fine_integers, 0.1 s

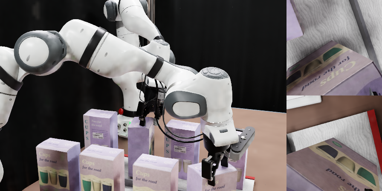R 574 -155 222, 6 22 -97, -25 -94 -22, 81. L 234 139 222, -7 -21 -98, -34 -91 22, 81. Camera 725 -1132 771, -36 89 -29, 93 38 0
57419,-15511,22181,-28912,3828,-397,8120,23350,13906,22211,28763,-5223,-520,8099

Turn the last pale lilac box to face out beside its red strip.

56775,-16529,21483,-28827,5351,-560,8120,22856,15177,21508,29107,-2942,-349,8046
